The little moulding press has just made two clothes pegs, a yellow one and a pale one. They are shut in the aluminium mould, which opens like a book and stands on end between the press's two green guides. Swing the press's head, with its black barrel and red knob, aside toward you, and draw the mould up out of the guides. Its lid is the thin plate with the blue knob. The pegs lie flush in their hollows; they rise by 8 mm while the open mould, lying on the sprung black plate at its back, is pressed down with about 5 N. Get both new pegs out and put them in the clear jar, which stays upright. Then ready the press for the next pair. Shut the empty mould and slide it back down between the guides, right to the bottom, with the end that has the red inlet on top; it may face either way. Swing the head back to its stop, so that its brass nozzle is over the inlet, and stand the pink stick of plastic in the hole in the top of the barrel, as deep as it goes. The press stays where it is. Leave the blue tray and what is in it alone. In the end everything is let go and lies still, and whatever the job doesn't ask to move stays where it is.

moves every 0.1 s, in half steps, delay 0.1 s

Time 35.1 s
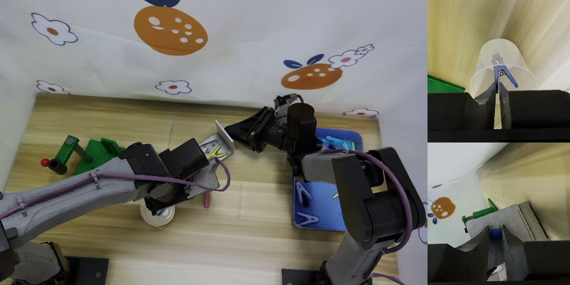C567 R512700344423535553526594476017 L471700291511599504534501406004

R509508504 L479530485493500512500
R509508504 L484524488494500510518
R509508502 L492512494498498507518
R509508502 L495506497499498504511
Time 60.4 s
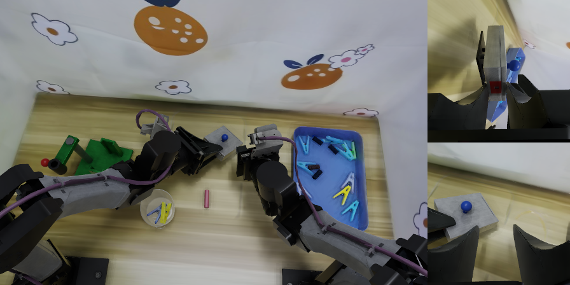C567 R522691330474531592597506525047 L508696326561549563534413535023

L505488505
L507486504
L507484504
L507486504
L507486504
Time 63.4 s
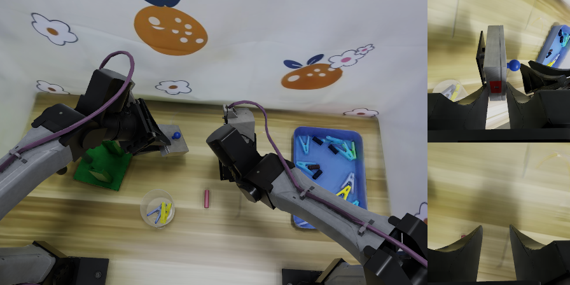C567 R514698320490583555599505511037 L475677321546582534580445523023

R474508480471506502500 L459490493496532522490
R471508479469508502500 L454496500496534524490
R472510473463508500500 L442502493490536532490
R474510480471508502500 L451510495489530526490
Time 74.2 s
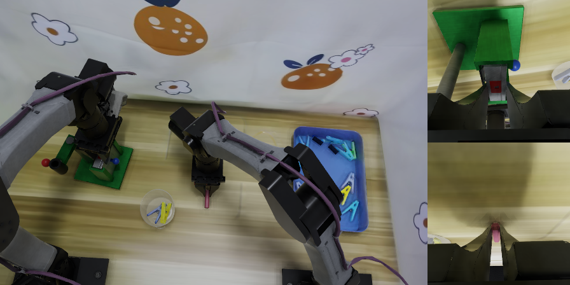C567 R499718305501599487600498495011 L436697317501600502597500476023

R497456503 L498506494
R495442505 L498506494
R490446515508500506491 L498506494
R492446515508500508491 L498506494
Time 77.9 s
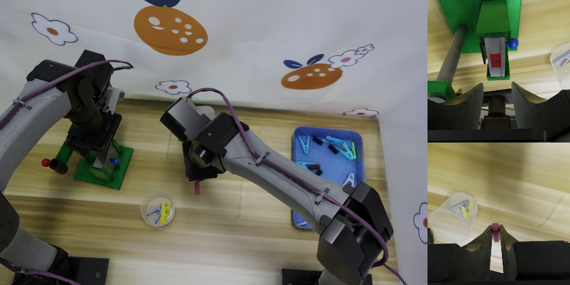C567 R491690308478595521597519517011 L435685314499600496596500474038

R491482498527480509491 L441430518515496494462
R491484498525480508491 L433444514513498494483
R493486496523480508491 L429456513513500494500
R493488496523482508491 L423466513511504495500
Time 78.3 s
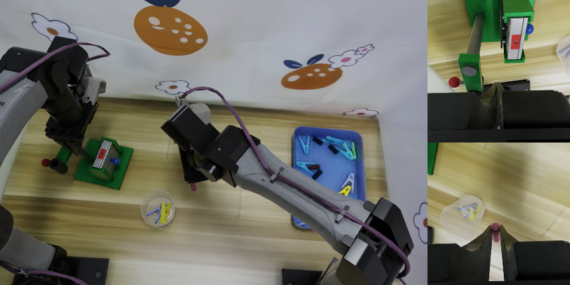C567 R488684309467588534593524530011 L424679316500600498597499477000

R492490494525482508491 L416470511512502497500
R488484495530478510491 L428470510512504497500
R484478496532476512491 L440472508512506497500
R485476498535474513491 L463474508510506497500
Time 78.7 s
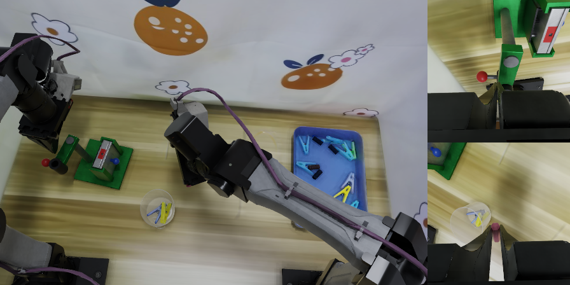C567 R485678310456579543587527541011 L413678316501600498597499477000

R482476497537474513491 L481474507510504497500
R484478496538474510491 L492498508510502497500
R484480494538474510491 L494522510512498499500
R484482496538472510491 L495536505508498498500
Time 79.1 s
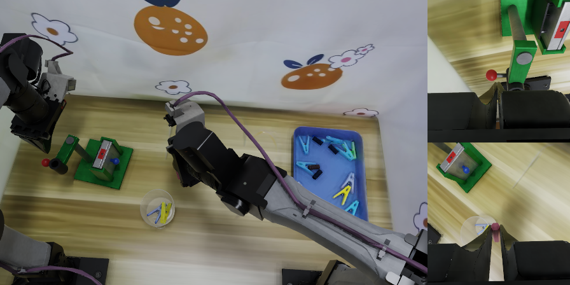C567 R480670311441561553578526557011 L411681317501600500597499474000

R484482494538472510491 L497536497
R481482493536472511491 L497514497506496498500
R480484487536470511491 L499500496508496498500
R477484486536468511491 L508488485521496494500
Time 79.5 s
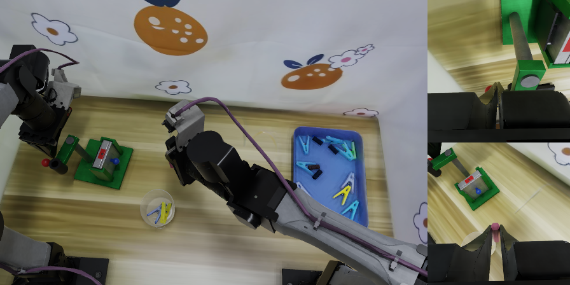C567 R476660313428537559568519571011 L411687316501600500596499474000

R477486484536466511491 L520482474533496491500
R475486484536466509491 L538478467538496487500
R477488484536468509491 L551480467540496487500
R481496484526472505491 L567488479537496484500
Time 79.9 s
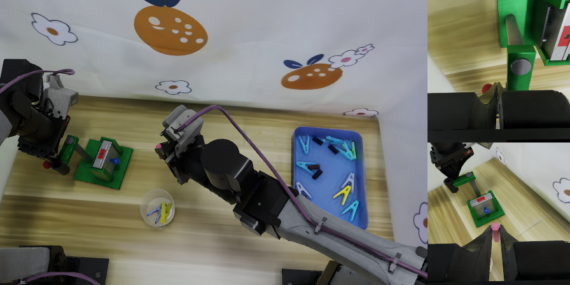C567 R472653312418518555557510582011 L414686312503598519596503472000

R488508487519478501491 L570490489534494482500
R493518490510484499491 L557492495522492483500
R495524489505488496491 L549492503518492483500
R497530490500490494491 L542492511519492484500
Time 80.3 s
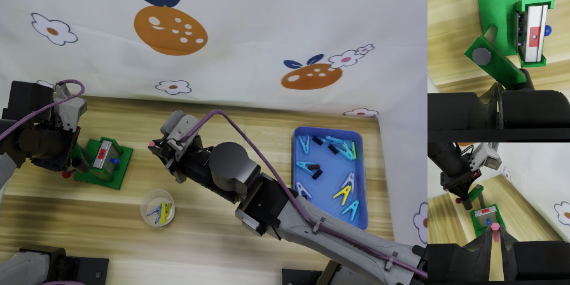C567 R470650311415511551551504586011 L422687311506594533596503473000

R498530492498492494491 L543490513519494484500
R500528492499494496491 L534488509513494488500
R500528494497494497491 L526488511509494489500
R499524496497496497491 L521488517508494490500
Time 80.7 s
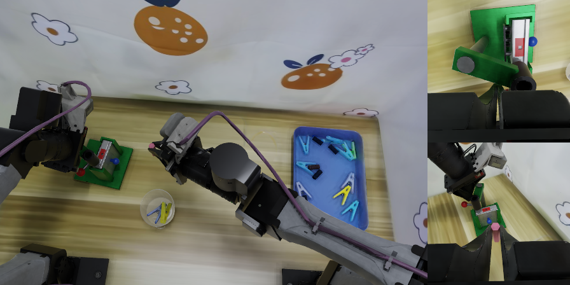C567 R470652311414512549550503587011 L426687312509591540596502473000

R498514499 L520490519506494492500
R498512499 L517490516504496493500
R498510501 L516490519504496493500
R498510501 L515488523505496495500
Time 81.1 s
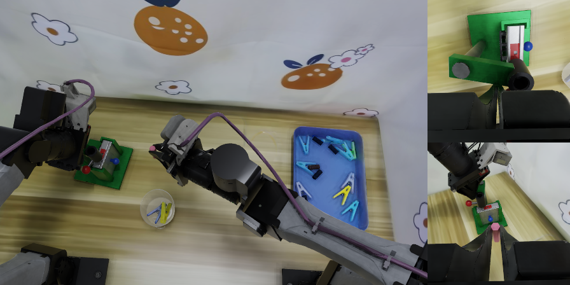C567 R470653310413513548549504587011 L428688313510591540596501473000

R498508501 L515486523505496495500
R500504500 L512484522507496494500
L510478520509494493500
L510476520509494493500
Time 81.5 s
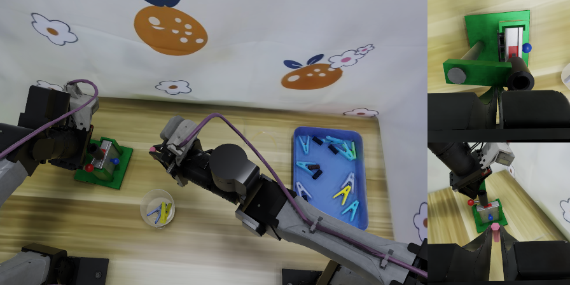C567 R470654310413513548549504587011 L429688314510592539596501473000

L509478518509496493500
L509478518509496493500
L507478519509496495500
L506482515507498496500
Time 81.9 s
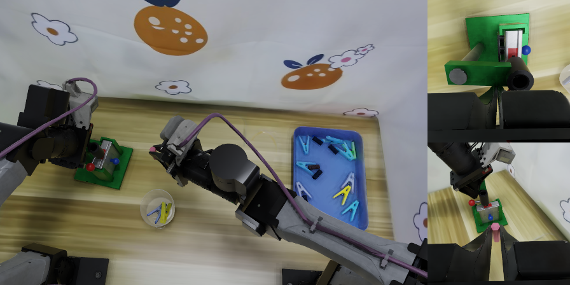C567 R470654310413513548549504587011 L429687315510591541597500475000

L504488507
L502494501
L502496501
L502496501
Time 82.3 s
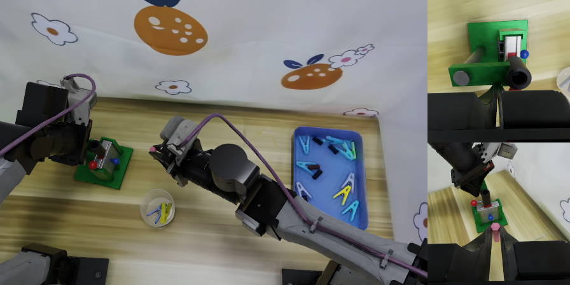C567 R470654310413513548549504587011 L430686316511590542597500476000

hold
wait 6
L495488491
L493478481500502500500
R499500502 L488458480493516506500
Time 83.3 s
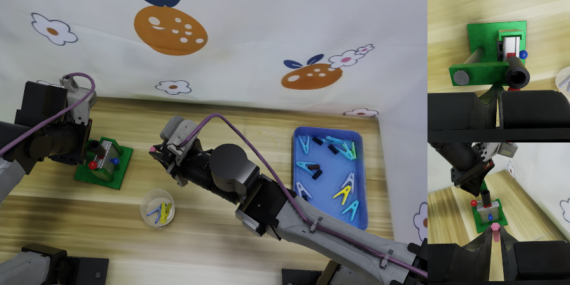C567 R470654310413513548549504587011 L430684316512589544597499475000

R497500503 L483450482485528514500
R468504513 L481454499484538519500
R440506523 L480466512481544522500
R446500523 L481490507482534517500
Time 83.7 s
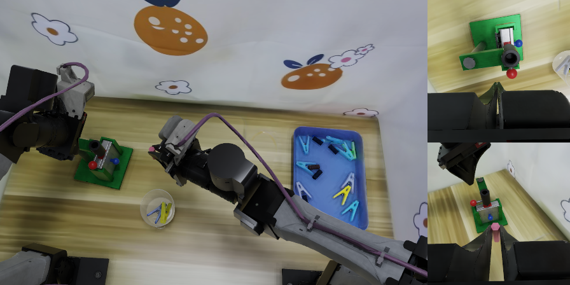C567 R467658312413516547548504587011 L429672315513592537592502461000

R438482523 L482502517484534517500
R429468530507502509491 L479508522482534517500
R424470532506502507491 L478512527482532517500
R422484532 L477514531482534517500
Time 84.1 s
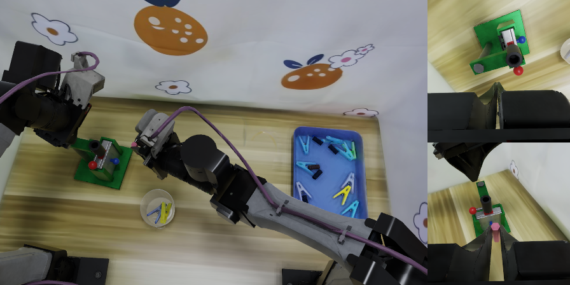C567 R457659315413516546547504588011 L428670321513595530584506446000

R418484535504502505491 L478514533480534518500
R424484532504502505491 L478514533482534517500
R429488528 L478516533482534517500
R436486524 L476514532483534519500
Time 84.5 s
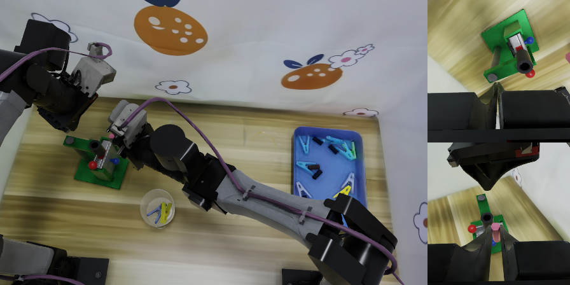C567 R444660321413515546547503588011 L428669328511597521572507431000

R443486520 L476514532483532519500
R460488513 L474516520484524517500
R471490506 L474518518486522516500
R476492503 L475516515486520516500
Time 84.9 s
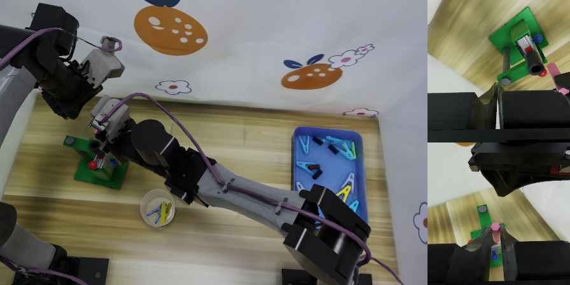C567 R439661322413515546547503588011 L427668333509598517563507423000

R477492500 L475516515484520517500
R477492500 L477518513483518515500
R480488501 L477520506485514514500
R481488499 L478520502487510512500
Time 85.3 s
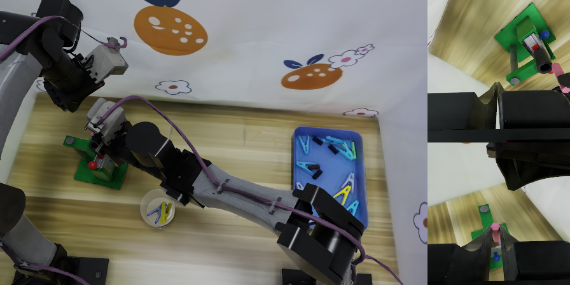C567 R437663322413516546547503588011 L426668337507599513556507418000

R481490497 L479518498489508511500
R481490497 L479518498489508511500
R483492498 L480520495488506510500
R485490500 L479522493486504510500
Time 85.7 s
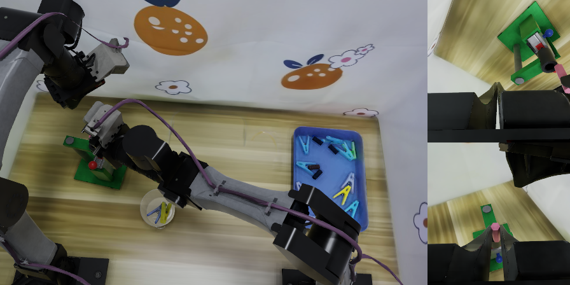C567 R436664321413515546547503588011 L426667338506599513554508416000

R488488501 L481522491486502510500
R488488501 L481520491488502510500
R488488503 L481520491488502508500
R488488503 L486518494490502507500
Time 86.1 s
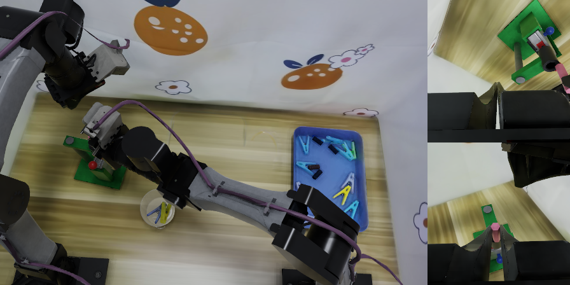C567 R435664321413515547547502588011 L425668338504599510553506415000

R488488503 L488514495493500504500
R490488503 L491508496
R494486502 L493504496
R496490501 L496504495
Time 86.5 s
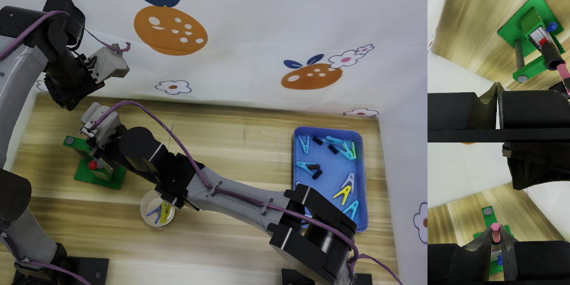C567 R434663321413514547548503588011 L424669338503600509553506415000

R498494501 L498504494
L500504494
L499502496
hold
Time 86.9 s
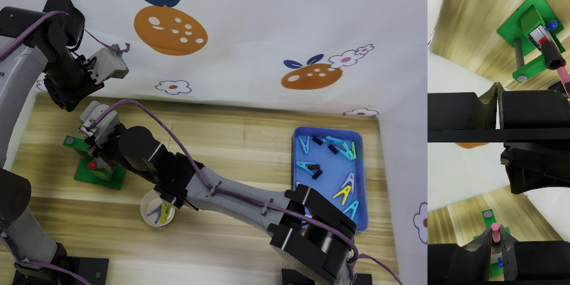C567 R434662321413513548548503588011 L424670337502600507553505415000

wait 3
R500506500
R500508500499500498491
R498514501
R498518501497500497491
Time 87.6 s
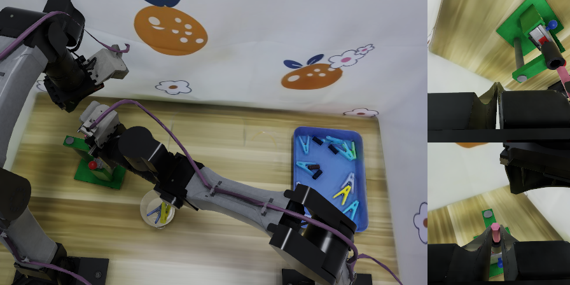C567 R434663321413514547548503588011 L423670337502600507553505415000

R498522501
R499520502497500497491
R498514501
R498514501
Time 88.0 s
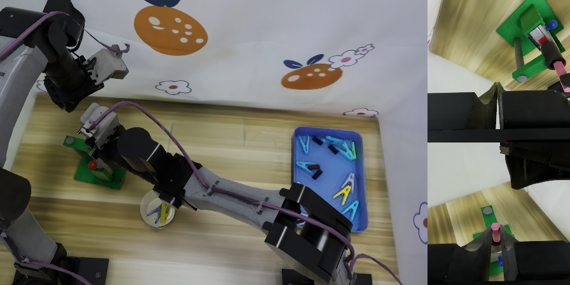C567 R433666321413516547548503588011 L423670337502600507553505415000

R498514501499500496491
R501514502
R501516502
R501516502
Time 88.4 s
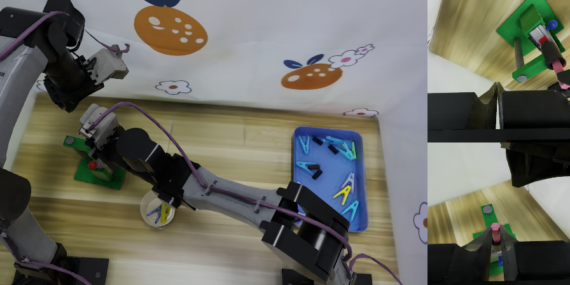C567 R433667321413516547548503588011 L423670337502600507553505415000

R502514501
R502510501
R502506501
R502506501
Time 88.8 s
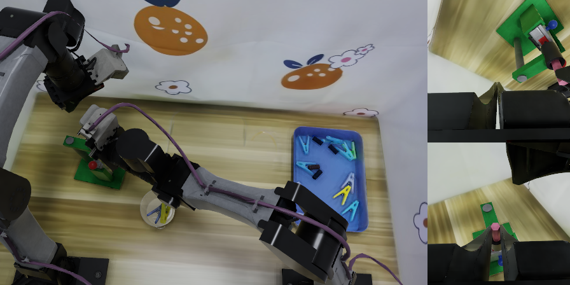C567 R433669321414517547548503587011 L423670337502600507553505415000

R502506499
R502506501
R502506499
R502506499
R502506501
R502506499
R502506499
R502506501
R502506499
R502506499
R502506499
R502508499499500496491
R502512499
R500518500
R500524500496500495491
R500524500496500495491
R500518500
R502512499
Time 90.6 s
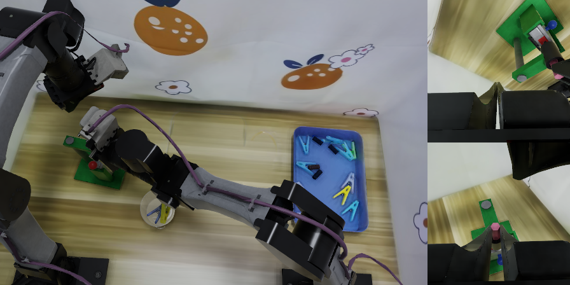C567 R433671322414519547548503587011 L423670337502600507553505415000

R502510499
R502510499
R502510499
R502510499
R502510499
R502510499497500497531
R502506499498500499531
R500492500498500499523
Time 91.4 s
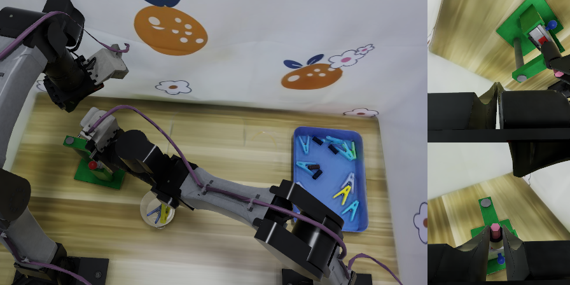C567 R433673321414521547548503587041 L423670337502600507553505415000

R500478500
R505458496
R509434495504500507500
R529414484505500511500
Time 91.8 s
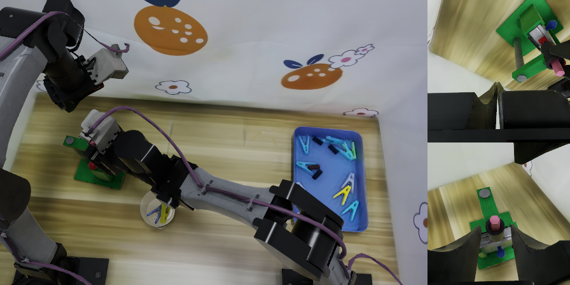C567 R434677321415526546549503587041 L423670337502600507553505415000

R548398472506500513500
R559392467506500513500
R543404476506500515500
R538426479505500511500
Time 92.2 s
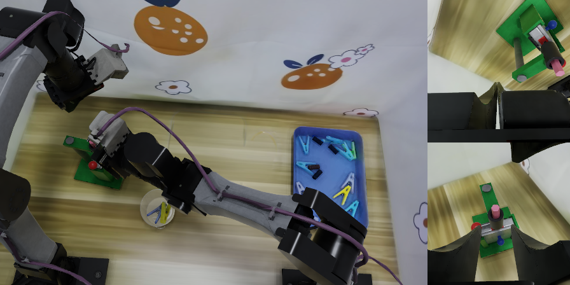C567 R442668316415524547549503587041 L423670337502600507553505415000

R536448480504500507500
R536450480504500507500
R532442481505500509500
R529440484505500511500
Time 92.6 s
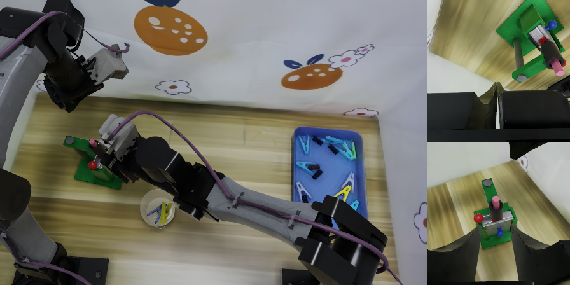C567 R446667314415525546549503587041 L423670337502600507553505415000

R525442485505500509500
R523446487505500509500
R522446488505500509500
R516448489505500509500
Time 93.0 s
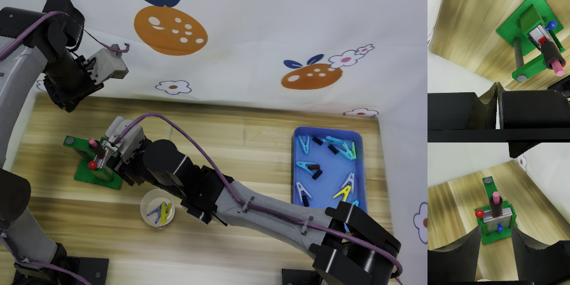C567 R449666313415525546549503587041 L423670337502600507553505415000

R516450491505500509500
R516452489505500509500
R514452492505500509500
R510450493505500509500
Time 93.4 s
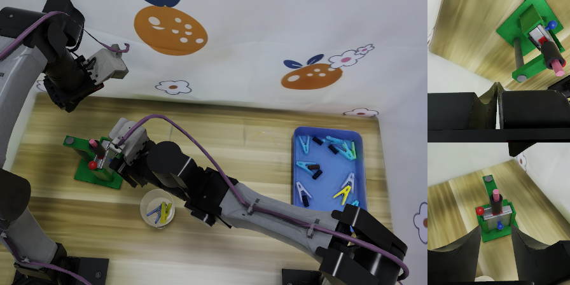C567 R450665312415524547549503587041 L423670337502600507553505415000

R509450493505500509500
R509452493505500509500
R509452495505500509500
R509454495505500509500
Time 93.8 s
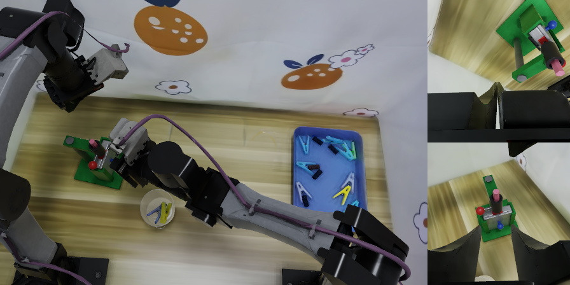C567 R451664312415524547549503587041 L423670337502600507553505415000

R505460496504500507500
R503478497
R500494500
hold
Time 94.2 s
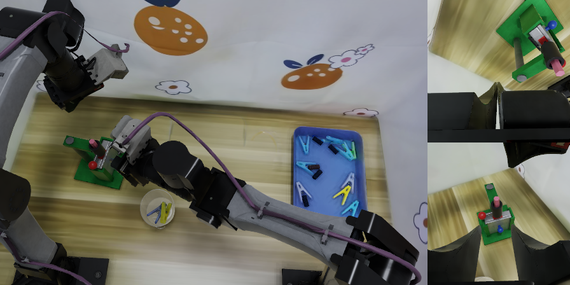C567 R451659311414520547548503587041 L423670337502600507553505415000

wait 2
L500500500500500500540
L500500500500500500540
L500500500500500500527
hold
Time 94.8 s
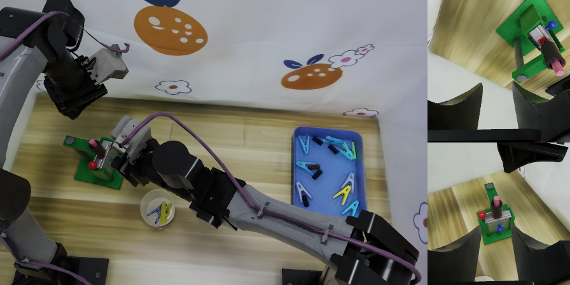C567 R451660311414521547548503587041 L423670337502600507553505415041

hold
hold
hold
hold
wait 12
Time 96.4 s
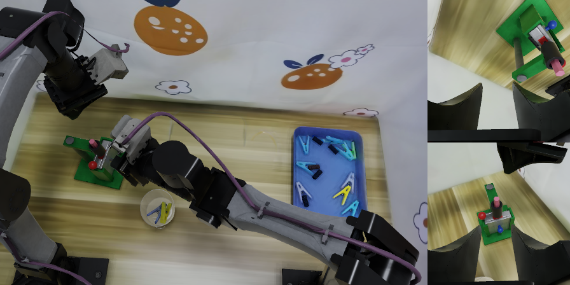C567 R451659311414520547548503587041 L423670337502600507553505415041

hold
hold
hold
hold
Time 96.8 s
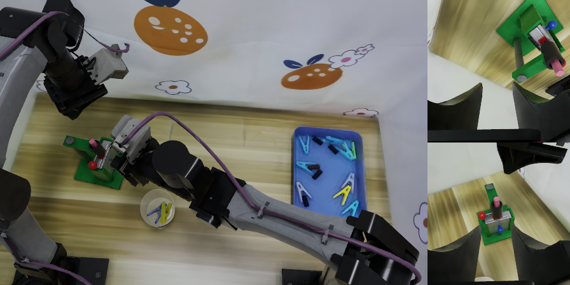C567 R451659311414520547548503587041 L423670337502600507553505415041

done
